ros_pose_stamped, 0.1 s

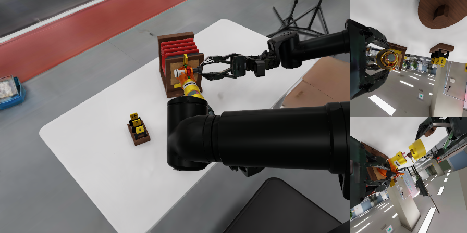R 535 -62 163, 64 77 -8, 41 -25 88, 28. L 441 62 119, 95 -28 -11, 17 20 97, 72. Camera 73 535 789, 45 -44 -77, -70 -71 0
right_pose: {position: {x: 0.5354, y: -0.0619, z: 0.1626}, orientation: {x: 0.411, y: 0.610, z: 0.675, w: 0.070}}
right_gripper: {position: 0.0278}
left_pose: {position: {x: 0.4407, y: 0.0617, z: 0.1191}, orientation: {x: 0.538, y: 0.515, z: 0.332, w: 0.579}}
left_gripper: {position: 0.0719}

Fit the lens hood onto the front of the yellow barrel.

right_pose: {position: {x: 0.5354, y: -0.0619, z: 0.1626}, orientation: {x: 0.411, y: 0.609, z: 0.675, w: 0.070}}
right_gripper: {position: 0.0000}
left_pose: {position: {x: 0.4441, y: 0.0591, z: 0.1139}, orientation: {x: 0.534, y: 0.515, z: 0.337, w: 0.580}}
left_gripper: {position: 0.0300}
